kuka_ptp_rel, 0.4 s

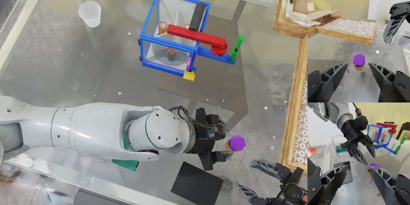R joints 54 -27 -122 -114 60 -50 13, 261 -230 119, 36 81 -45, 91 -41 0, 55. L joints 49 -64 -11 -107 -50 39 11, 337 -174 80, 30 -72 -63, -93 -37 -2, 54. Camera 123 -42 834, 32 10 -94, 30 -95 0

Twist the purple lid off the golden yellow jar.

R: GRIP(55.6)
L: PTP_REL {A1 -1.51, A2 -0.12, A3 0.69, A4 0.38, A5 -2.24, A6 0.22, A7 -0.70}
L: GRIP(55.9)
